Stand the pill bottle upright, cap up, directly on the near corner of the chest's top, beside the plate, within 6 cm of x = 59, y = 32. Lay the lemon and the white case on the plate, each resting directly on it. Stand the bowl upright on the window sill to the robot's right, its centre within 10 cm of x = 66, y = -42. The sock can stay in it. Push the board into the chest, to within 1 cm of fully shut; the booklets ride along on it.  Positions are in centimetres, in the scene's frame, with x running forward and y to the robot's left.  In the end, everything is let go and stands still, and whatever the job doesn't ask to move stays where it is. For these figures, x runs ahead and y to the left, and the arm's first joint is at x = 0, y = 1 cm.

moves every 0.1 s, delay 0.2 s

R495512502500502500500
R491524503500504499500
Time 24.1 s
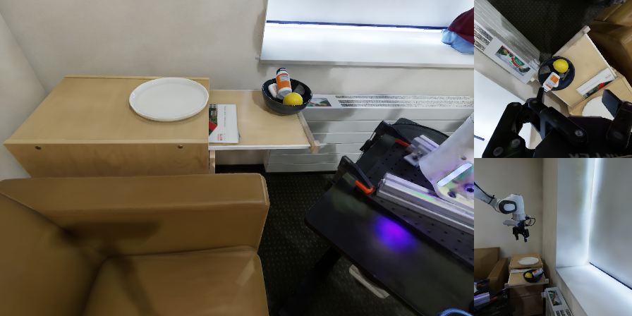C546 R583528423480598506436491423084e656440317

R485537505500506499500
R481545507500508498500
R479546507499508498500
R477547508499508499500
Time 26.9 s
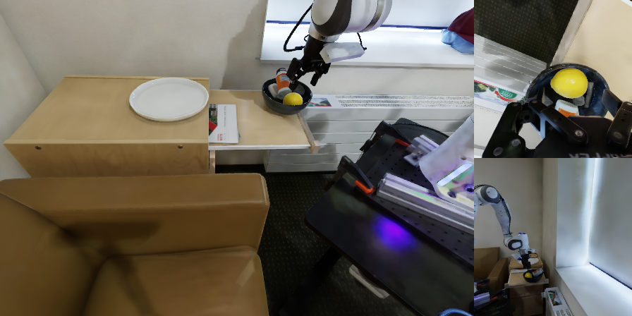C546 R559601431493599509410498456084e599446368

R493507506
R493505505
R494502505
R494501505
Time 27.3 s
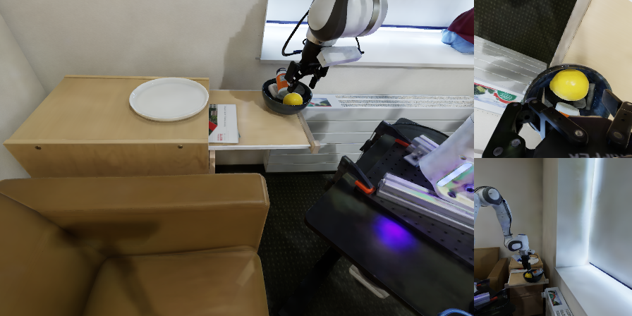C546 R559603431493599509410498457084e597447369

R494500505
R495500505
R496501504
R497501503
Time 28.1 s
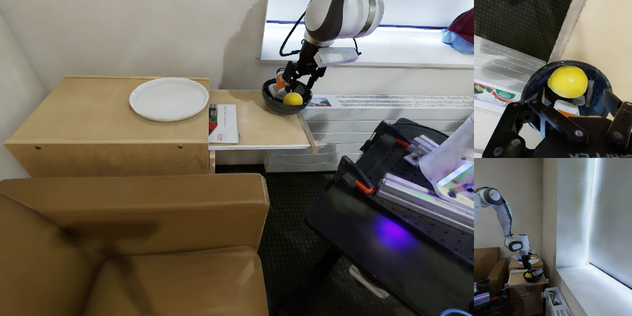C546 R557603432492599510409497458084e596448370

hold
hold
hold
R499508500
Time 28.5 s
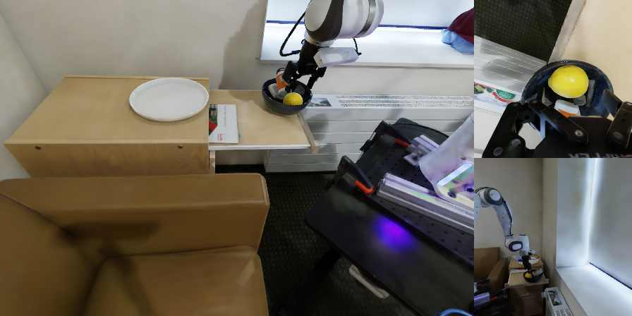C546 R557603432492599510409497458084e596448371

R499516501
R499526502
R499533503
R499533504
R498531505
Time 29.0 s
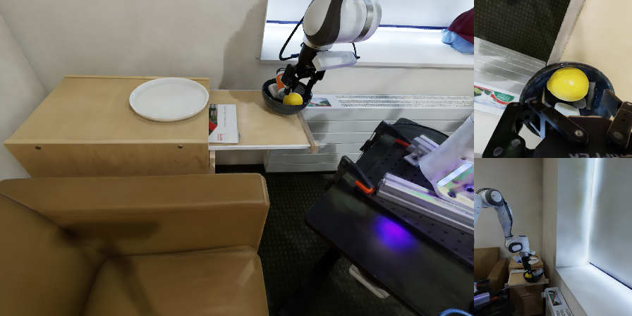C546 R557608432492599510409497459084e595451374

R498523505
R498515505
R499507504
R499503503
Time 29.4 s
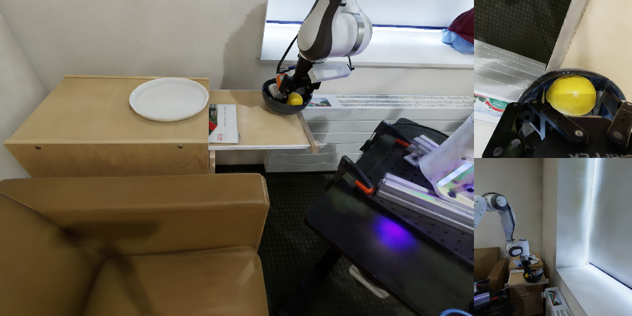C546 R557615432492599510409497460084e592456378

R500501503
hold
R501500502500498499460
R501501501500498499460
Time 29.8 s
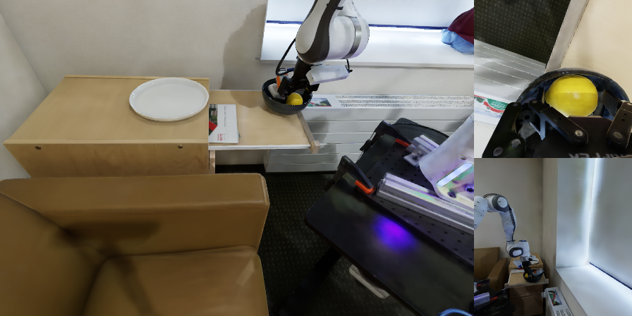C546 R556616433492599510409497460084e591457380

R501500500499499499460
R501501500499499499460
R501501499499500499460
R501501499499500499460
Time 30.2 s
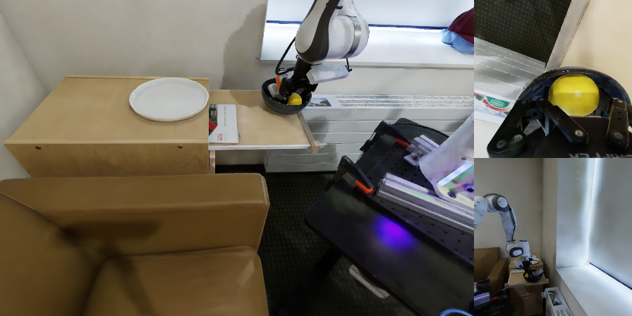C546 R556616433492599510409497458070e591457380

R501500499499500499460
hold
R502485498
R503469498
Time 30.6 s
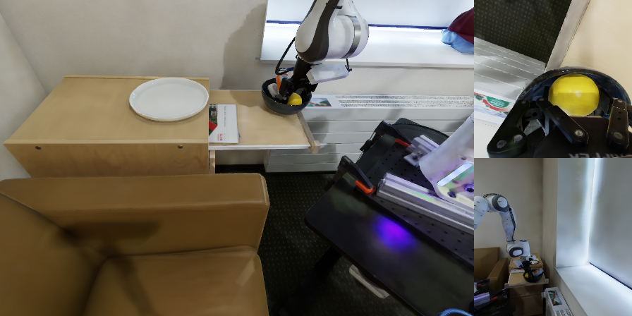C546 R556616434492599510409497458070e591457379

R499446496501500501490
R493425494502501503490
R479429489502501504490
R469441483502501504490
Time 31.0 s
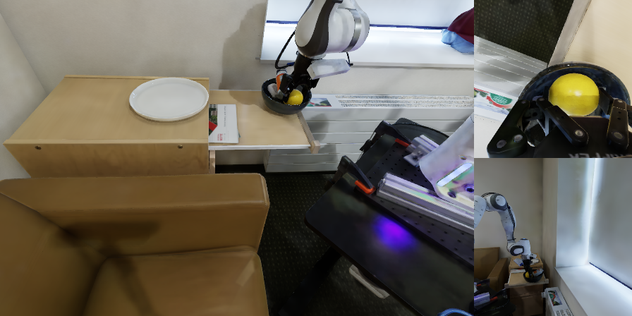C546 R556609436493599510410498457070e592453374

R463457481502501503490
R472474484
R471485488
R466490493
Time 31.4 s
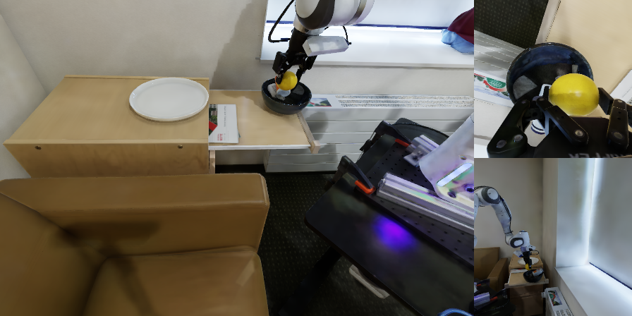C546 R544595432490599512410496457070e595447365

R459492497501501501490
R464494499
R462497500
R460499500502502500490
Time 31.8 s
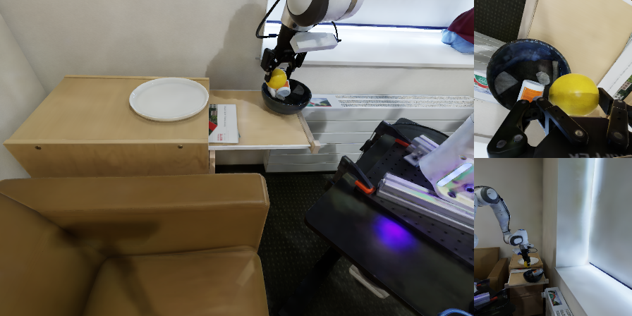C546 R535593430489599512410495457070e593447362

R454499500
R462499500502501501490
R461499500
R460499501
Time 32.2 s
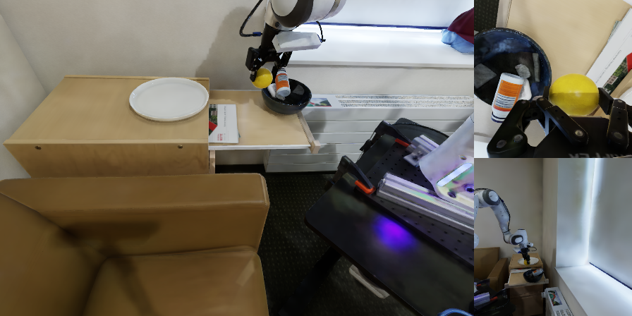C546 R524593429488598513410494457070e588449362

R454498501502502501490
R460497501
R459498500
R458499501
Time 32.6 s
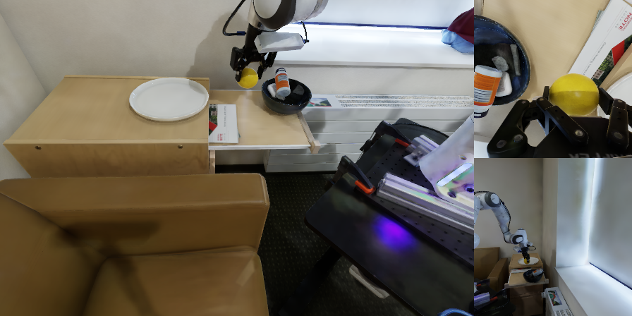C546 R510593427486598513410493456070e582453361

R454498502503502500490
R462498503503502500490
R460498503503502500490
R459499503
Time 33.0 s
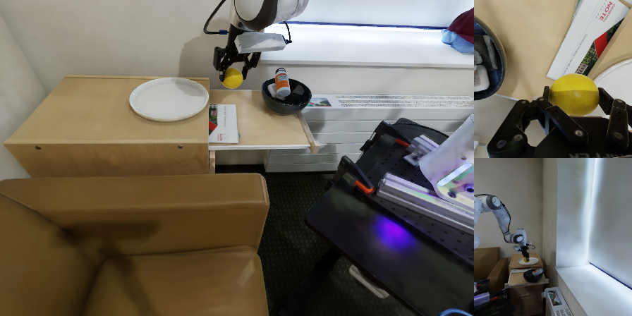C546 R499593426485598514410493456070e578457360

R454498503503502500490
R461497504503502500490
R460498504503502501490
R458498504503502501490
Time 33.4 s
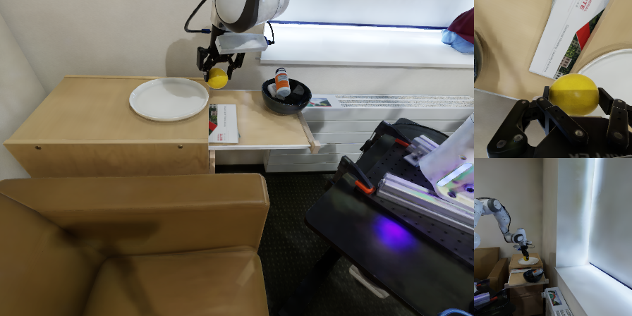C546 R487593425484598515410492456070e572462359

R454498505503502501490
R461498505502502500490
R459498505503502500490
R456498505503502500490
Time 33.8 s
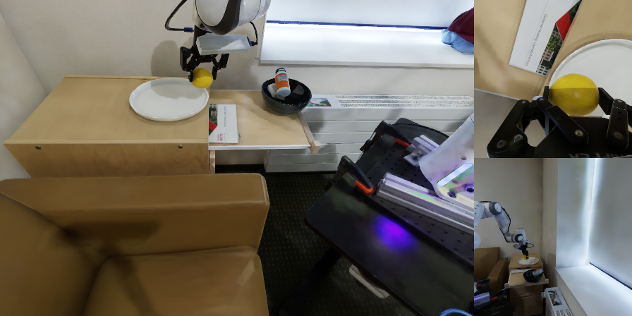C546 R474594423483597516411491456070e567468358

R452497506503502500490
R459497506503502500490
R458498507503503501490
R456499508504503501490
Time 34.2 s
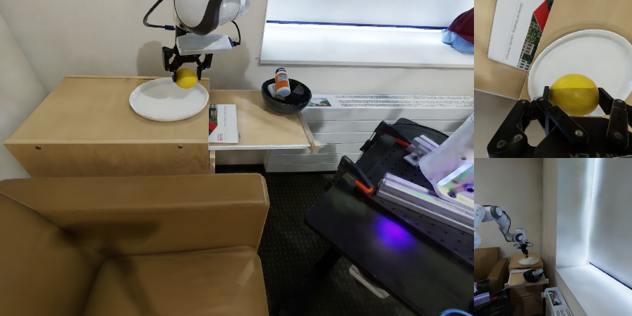C546 R463594422482597516411491455070e563474358

R452500508504503501490
R459499509504503500490
R463508510504503501490
R469515511504503501490
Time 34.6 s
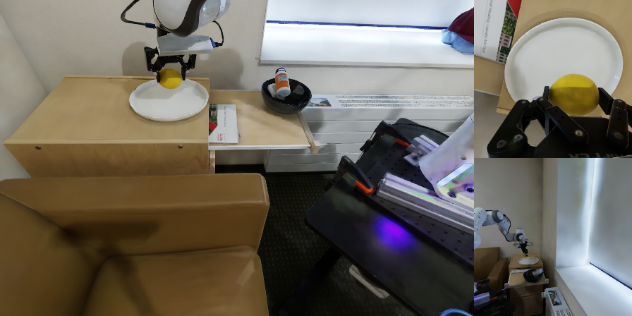C546 R450594420481597516411490455070e558484358

R473519512504503501490
R476518513504503501490
R481512514504503501490
R487509514503504501490
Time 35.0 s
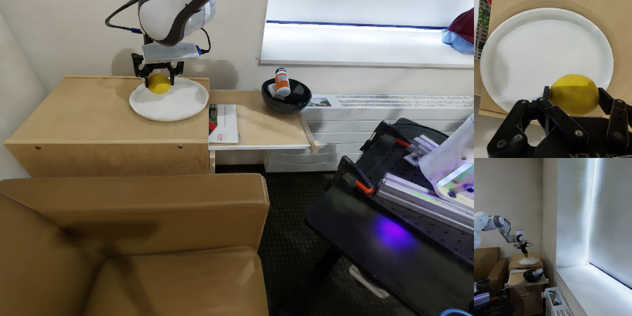C546 R443599419481597517411490455070e555493359

R492506515503504501490
R496504515503504501490
R498503515503504501490
R498502515502504501490
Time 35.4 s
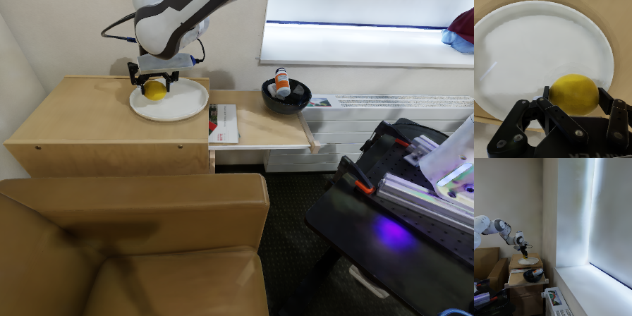C546 R440605419480596518412491454070e553500359

R498502515502504501490
R498502514502504501490
R499500514502504501490
R499497514502504501490
